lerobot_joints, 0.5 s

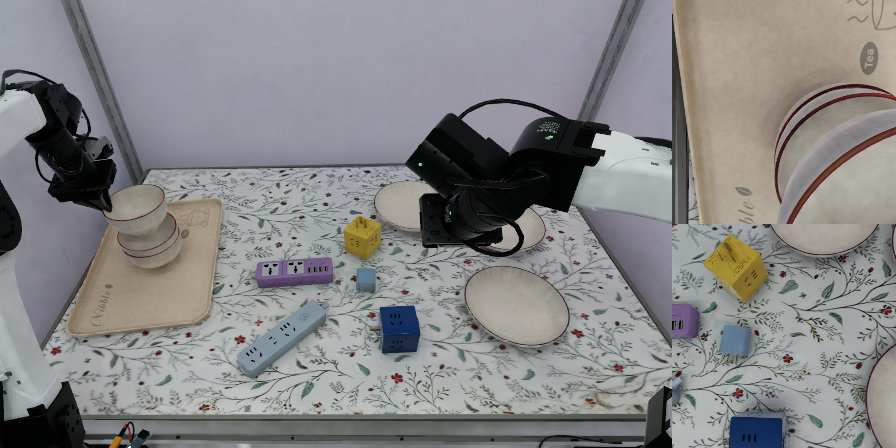R joints 59 89 86 -59 26 48, 256 -125 234, 59 12 -80, 9 -99 -8, 44. L joints 13 114 106 -71 5 5, 417 477 156, 21 -5 -98, 12 -99 7, 4. Camera -199 12 654, 75 3 -66, 1 -100 -2
{"right_j1.pos": 58.6, "right_j2.pos": 89.2, "right_j3.pos": 86.1, "right_j4.pos": -59.4, "right_j5.pos": 26.0, "right_j6.pos": 48.3, "right_grip.pos": 47, "left_j1.pos": 12.6, "left_j2.pos": 114.0, "left_j3.pos": 106.5, "left_j4.pos": -71.4, "left_j5.pos": 5.1, "left_j6.pos": 4.6, "left_grip.pos": 4}

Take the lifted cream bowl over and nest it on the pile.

{"right_j1.pos": 58.6, "right_j2.pos": 89.2, "right_j3.pos": 86.1, "right_j4.pos": -59.4, "right_j5.pos": 26.0, "right_j6.pos": 48.3, "right_grip.pos": 46, "left_j1.pos": 12.3, "left_j2.pos": 113.3, "left_j3.pos": 100.2, "left_j4.pos": -65.7, "left_j5.pos": 5.0, "left_j6.pos": 4.3, "left_grip.pos": 0}
